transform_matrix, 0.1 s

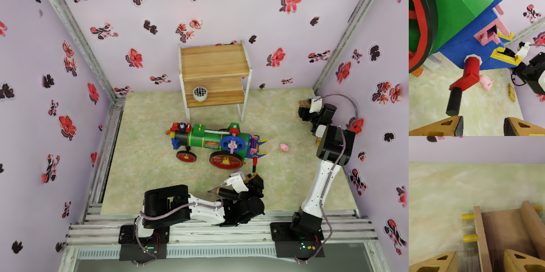R 616 -492 22, 92 9 -38, 9 -100 0, 31. L 189 -136 134, 90 -38 -20, -10 -64 76, 30. Camera -129 44 961, 53 1 -85, -1 -100 -2
right matrix: 0.378 0.092 0.921 0.616 0.035 -0.996 0.085 -0.492 0.925 0.000 -0.380 0.022; gripper: 0.031
left matrix: 0.421 -0.104 0.901 0.189 0.665 -0.640 -0.385 -0.136 0.617 0.761 -0.201 0.134; gripper: 0.030

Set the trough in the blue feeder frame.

right matrix: 0.382 0.089 0.920 0.616 0.028 -0.996 0.085 -0.493 0.924 -0.007 -0.383 0.019; gripper: 0.030
left matrix: 0.422 -0.105 0.900 0.189 0.664 -0.640 -0.386 -0.136 0.617 0.761 -0.201 0.134
